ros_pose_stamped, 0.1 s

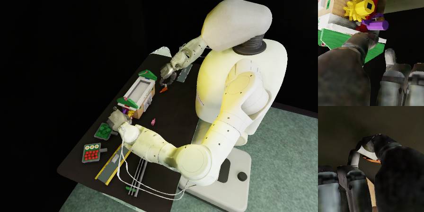R 408 -181 42, 1 3 -100, -95 -31 -2, 13, tips -28 -86 195, -26 -104 196, -15 -76 100, 4 -80 92, 22 -87 79. L 529 237 147, 32 -63 -70, 92 3 39, 22, tips -32 89 193, -31 117 192, -12 79 98, 5 80 91, 24 86 80. Camera 148 690 863, 22 -61 -76, -94 -34 0
right_pose: {position: {x: 0.4082, y: -0.1808, z: 0.0421}, orientation: {x: -0.808, y: 0.589, z: 0.003, w: 0.014}}
right_gripper: {position: 0.0131}
right_thumb: {thumb_x: -0.0284, thumb_y: -0.0863, thumb_z: 0.1949}
right_index: {index_x: -0.0256, index_y: -0.1037, index_z: 0.1955}
right_middle: {middle_x: -0.0155, middle_y: -0.0758, middle_z: 0.0997}
right_ring: {ring_x: 0.0037, ring_y: -0.0802, ring_z: 0.0922}
right_little: {little_x: 0.0221, little_y: -0.0871, little_z: 0.0792}
left_pose: {position: {x: 0.5288, y: 0.2373, z: 0.1469}, orientation: {x: 0.688, y: 0.616, z: -0.101, w: 0.371}}
left_gripper: {position: 0.0221}
left_thumb: {thumb_x: -0.0324, thumb_y: 0.0886, thumb_z: 0.1932}
left_index: {index_x: -0.0310, index_y: 0.1169, index_z: 0.1920}
left_middle: {middle_x: -0.0122, middle_y: 0.0792, middle_z: 0.0977}
left_ring: {ring_x: 0.0053, ring_y: 0.0802, ring_z: 0.0913}
left_little: {little_x: 0.0245, little_y: 0.0857, little_z: 0.0805}

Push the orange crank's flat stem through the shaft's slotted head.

right_pose: {position: {x: 0.3979, y: -0.1598, z: 0.0432}, orientation: {x: -0.829, y: 0.558, z: 0.013, w: 0.030}}
right_gripper: {position: 0.0000}
right_little: {little_x: 0.0220, little_y: -0.0873, little_z: 0.0791}
left_pose: {position: {x: 0.5289, y: 0.2375, z: 0.1467}, orientation: {x: 0.688, y: 0.616, z: -0.101, w: 0.371}}
left_gripper: {position: 0.0241}
left_thumb: {thumb_x: -0.0320, thumb_y: 0.0893, thumb_z: 0.1928}
left_index: {index_x: -0.0308, index_y: 0.1163, index_z: 0.1918}
left_middle: {middle_x: -0.0123, middle_y: 0.0793, middle_z: 0.0976}
left_ring: {ring_x: 0.0053, ring_y: 0.0803, ring_z: 0.0911}
